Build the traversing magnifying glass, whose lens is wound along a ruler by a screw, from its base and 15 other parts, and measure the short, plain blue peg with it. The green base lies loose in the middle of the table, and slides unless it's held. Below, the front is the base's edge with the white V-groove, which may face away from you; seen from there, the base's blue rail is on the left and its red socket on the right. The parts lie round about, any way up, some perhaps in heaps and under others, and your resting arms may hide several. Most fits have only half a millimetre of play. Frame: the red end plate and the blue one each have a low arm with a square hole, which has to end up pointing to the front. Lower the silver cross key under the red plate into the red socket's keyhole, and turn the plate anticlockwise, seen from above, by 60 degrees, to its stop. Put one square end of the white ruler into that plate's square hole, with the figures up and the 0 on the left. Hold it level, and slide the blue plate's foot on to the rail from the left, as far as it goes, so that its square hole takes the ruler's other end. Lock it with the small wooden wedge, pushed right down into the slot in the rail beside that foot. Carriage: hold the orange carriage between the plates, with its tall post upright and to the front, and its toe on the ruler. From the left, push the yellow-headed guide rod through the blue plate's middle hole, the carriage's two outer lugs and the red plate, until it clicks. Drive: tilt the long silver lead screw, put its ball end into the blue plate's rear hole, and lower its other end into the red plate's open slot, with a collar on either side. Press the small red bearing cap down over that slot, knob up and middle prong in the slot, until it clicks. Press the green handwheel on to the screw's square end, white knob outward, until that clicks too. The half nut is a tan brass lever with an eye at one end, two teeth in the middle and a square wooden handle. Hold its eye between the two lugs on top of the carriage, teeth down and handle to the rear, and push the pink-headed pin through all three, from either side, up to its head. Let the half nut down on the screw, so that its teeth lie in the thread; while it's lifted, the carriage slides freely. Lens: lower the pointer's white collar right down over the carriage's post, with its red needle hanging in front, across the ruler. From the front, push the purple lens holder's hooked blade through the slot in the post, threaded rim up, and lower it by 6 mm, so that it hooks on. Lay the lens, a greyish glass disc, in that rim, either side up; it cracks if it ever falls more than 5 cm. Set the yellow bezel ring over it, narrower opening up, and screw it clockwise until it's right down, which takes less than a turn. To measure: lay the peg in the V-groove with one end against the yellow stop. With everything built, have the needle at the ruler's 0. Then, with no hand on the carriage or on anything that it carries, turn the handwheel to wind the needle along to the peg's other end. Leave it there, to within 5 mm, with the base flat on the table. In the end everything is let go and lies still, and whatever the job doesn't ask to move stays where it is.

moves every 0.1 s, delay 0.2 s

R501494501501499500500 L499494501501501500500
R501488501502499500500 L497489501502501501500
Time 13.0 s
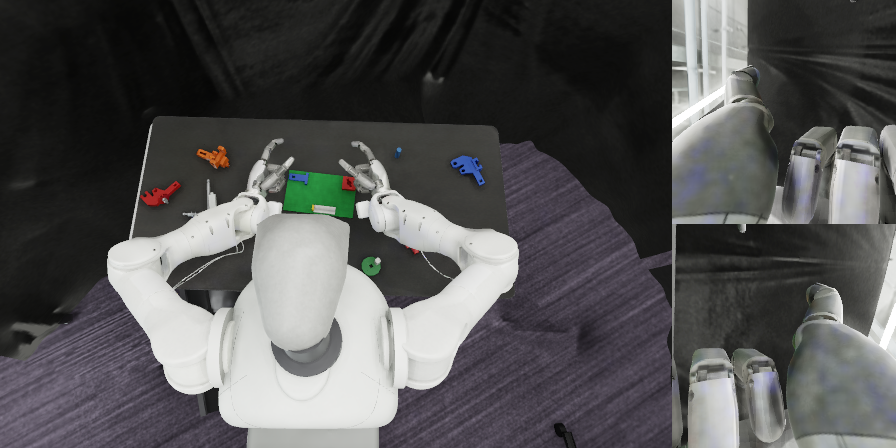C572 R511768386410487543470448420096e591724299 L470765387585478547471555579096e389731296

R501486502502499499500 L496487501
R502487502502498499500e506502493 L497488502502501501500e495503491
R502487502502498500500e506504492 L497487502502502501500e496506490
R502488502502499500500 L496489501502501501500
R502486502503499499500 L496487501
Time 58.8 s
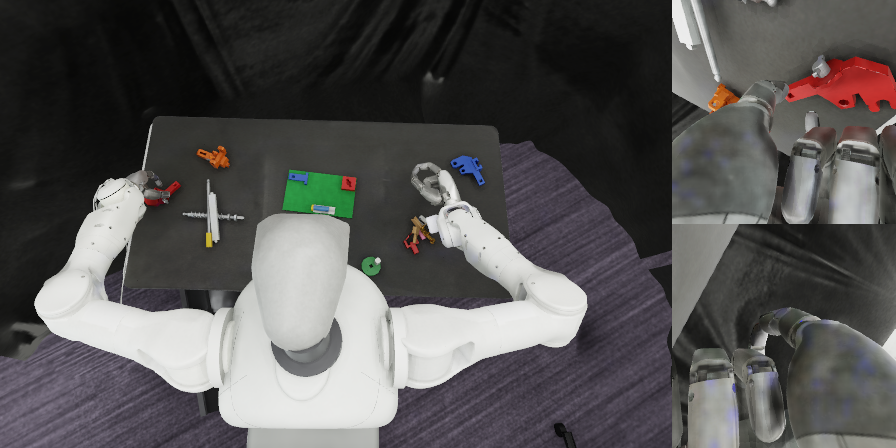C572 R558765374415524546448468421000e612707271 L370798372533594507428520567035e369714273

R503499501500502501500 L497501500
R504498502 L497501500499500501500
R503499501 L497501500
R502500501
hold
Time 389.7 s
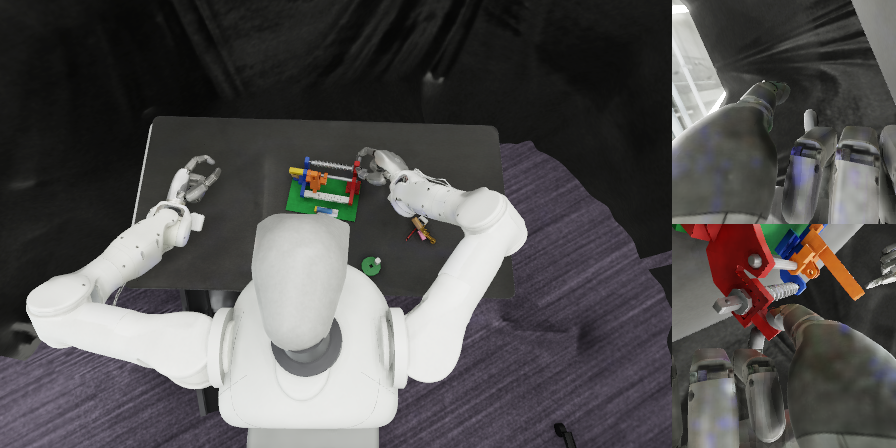C572 R519783387425564517480503402012e583698314 L419764376583517554444535575030e367709270

R500502499
R500502498
R500502498
R500502499
R500502499
R500502499
R500502499
R500502498
R500502498
R500502499
R500502499
R500500499
R500498499
R500498499
hold
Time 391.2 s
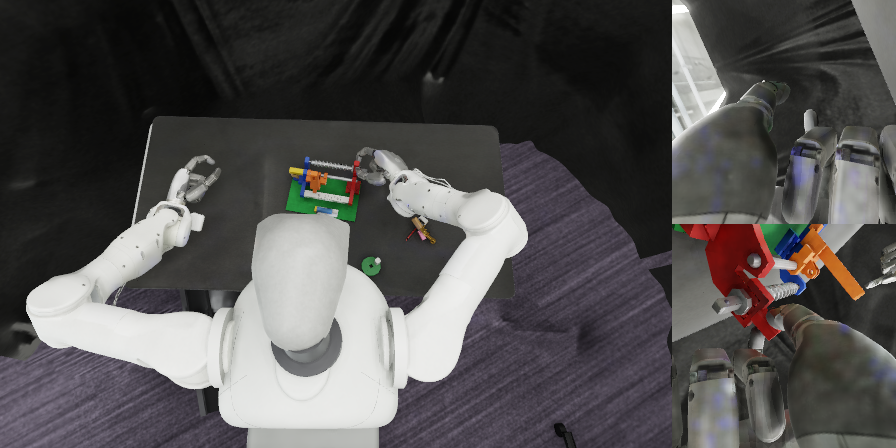C572 R519783387425564517480502402012e584699313 L419764376583517554444535575030e367709270

hold
hold
R499500500500500500521
R500500500500500500521
R500499500500500500514
hold
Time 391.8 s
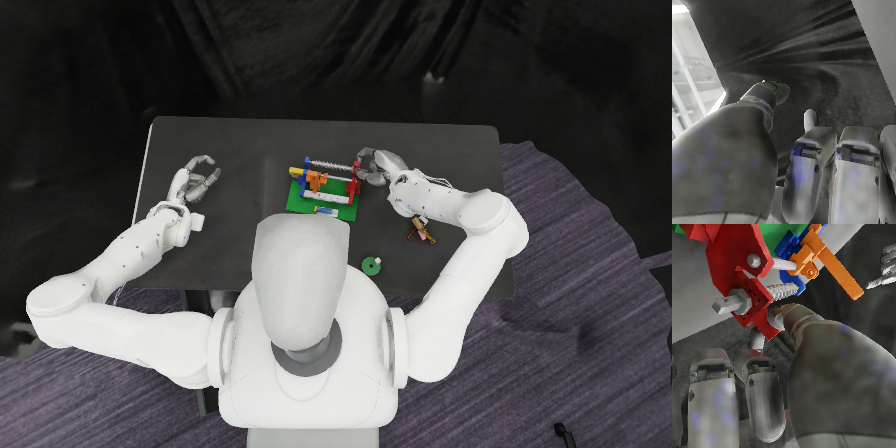C572 R519783386425564516480501402020e584698313 L419764376583517554444535575030e367709270

hold
hold
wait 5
R503495499500500500540
R506490499500500500540
R508489499500500500525
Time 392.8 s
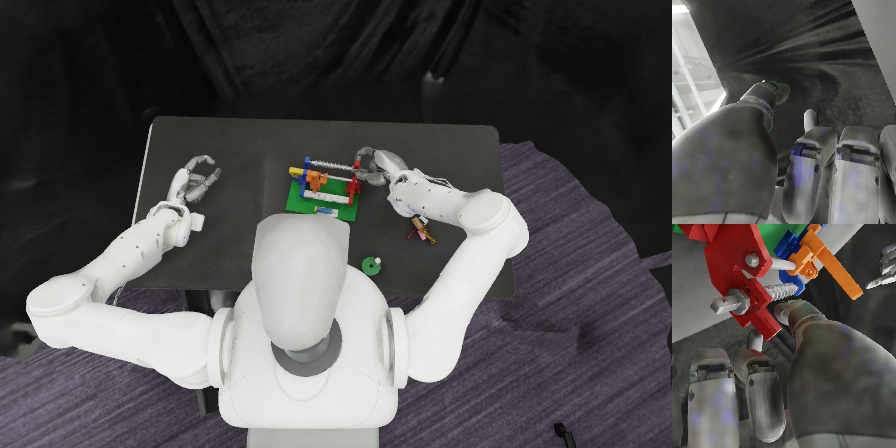C572 R519783386425564516480502402038e584698313 L419764376583517554444535575030e367709270

R508489499500500500508
R507490499
R504494493500498499500
R503497488500496498500
R503497487500496498500
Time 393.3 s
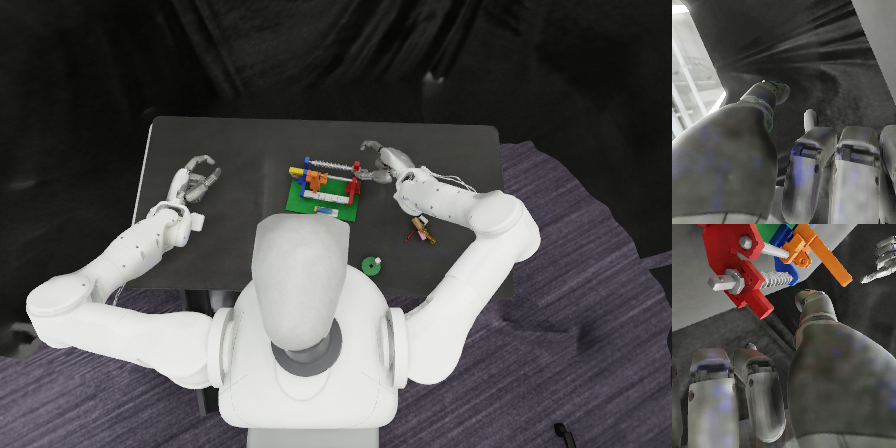C572 R523777385425565516481502402072e588694310 L419764376583517554444535575030e367709270

R503497487500496499500
R503497487500496499500
R502497486501496498500
R502497487501496498500
R502498491500497499500
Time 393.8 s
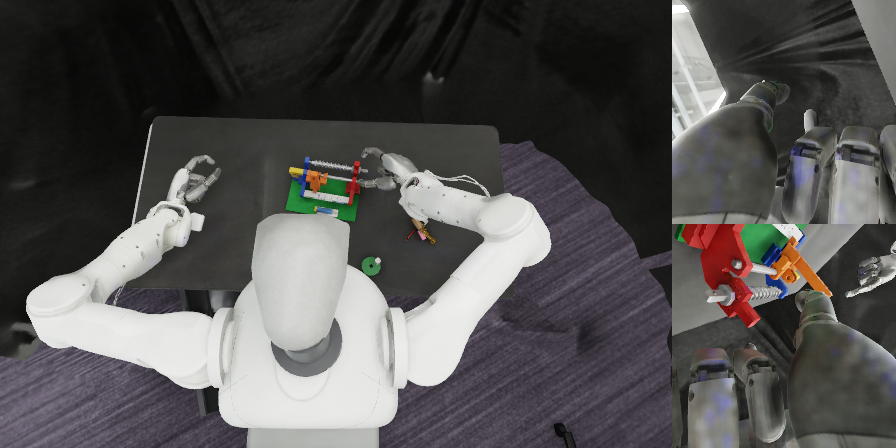C572 R524776378427567510488502401072e591690308 L419764376583517554444535575030e367709270

R502501490500497499500
R503503487500496498500
R503503487500496498500
R502503487500496498500
R503503487500496498500e507501493
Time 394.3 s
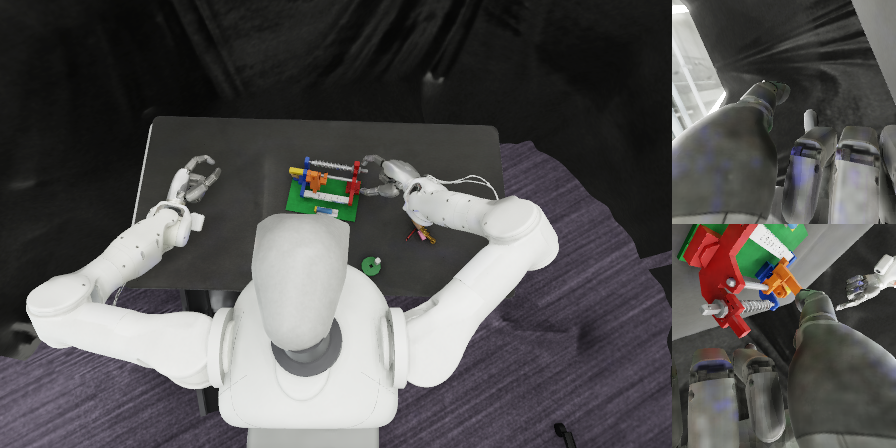C572 R525776371428569506495503400072e593688305 L419764376583517554444535575030e367709270

R503503487501496498500e508502493
R503504487500496498500
R502502491500497499500
R502502490500497499500
R502504488500496498500
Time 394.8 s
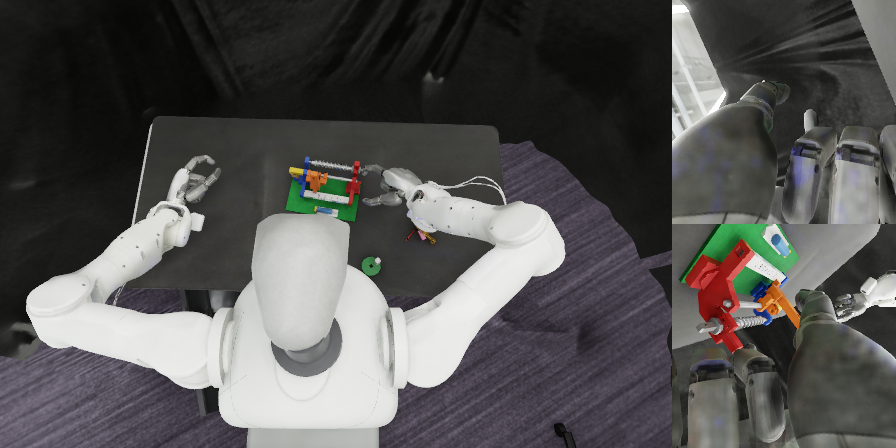C572 R527778365431572501502503400072e595687303 L419764376583517554444535575030e367709270

R502504487501496498500
R503504487501496499500
R503504487500496499500
R502504487500496498500
R502504487500496498500
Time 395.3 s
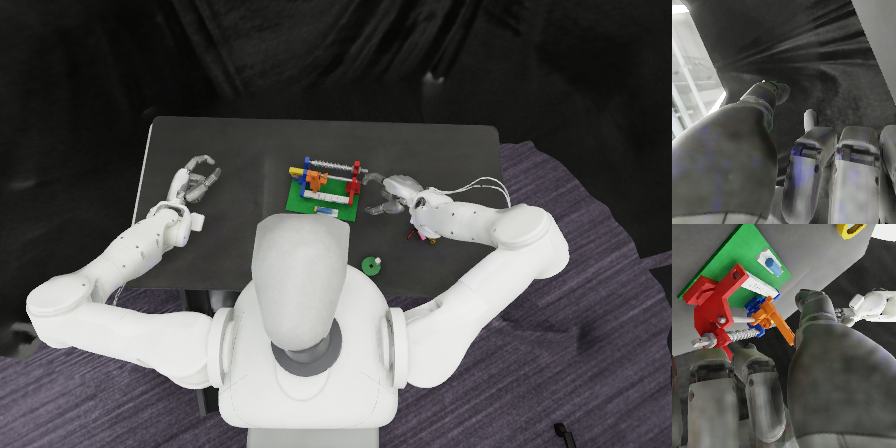C572 R528780358433574497509504400072e596687301 L419764376583517554444535575030e367709270

R502503491500497499500e506502494
R502503490500497499500e506503494
R503504488500497498500
R503504487501496498500
R503504487501496498500
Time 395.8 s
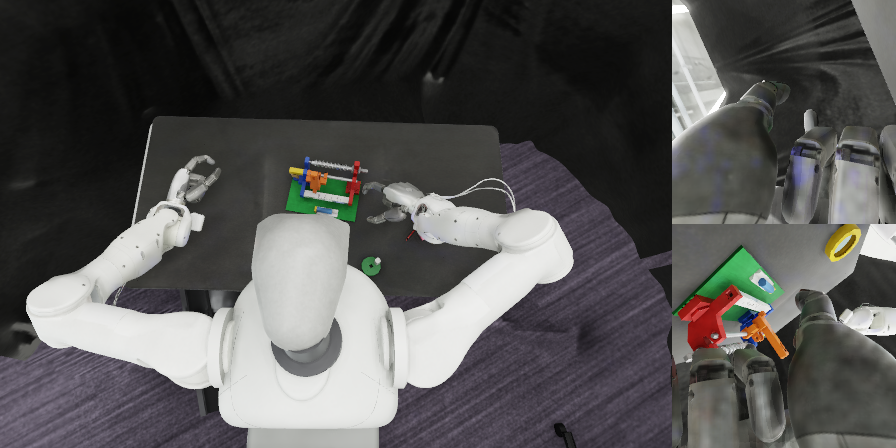C572 R529782352436576492516503401072e598687299 L419764376583517554444535575030e367709270

R502504487500496498500
R502504487500496498500
R503504487500496498500
R502502491500497499500
R502502491500497499500e505503495
